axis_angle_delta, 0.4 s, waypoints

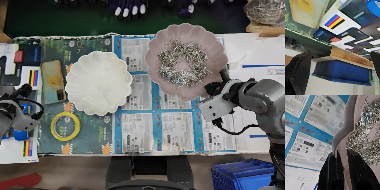R 279 -164 167, 30 36 -89, 73 51 45, 11. L 273 403 114, 59 26 -76, -57 80 -17, 79. Camera 152 0 697, 20 3 -98, 1 -100 -3

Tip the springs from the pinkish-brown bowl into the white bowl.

right position: 6.0 6.9 -2.9; rotation: -0.37 -0.66 0.65 9.3; gripper: 0.0
left position: 0.0 0.0 0.0; rotation: -0.43 -0.54 -0.72 0.1; gripper: 8.0
